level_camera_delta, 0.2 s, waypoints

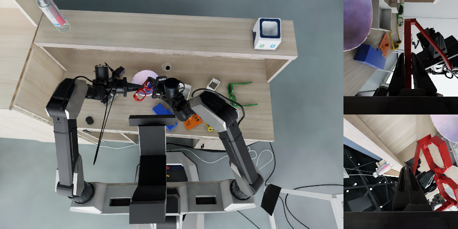R -105 790 419, -61 29 74, -27 80 -54, 0. L -159 833 398, 96 24 12, 24 -97 4, 10. Camera 1002, -1 95 30, 100 1 0

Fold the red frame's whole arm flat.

R489522487498498498500 L501500500501500500490
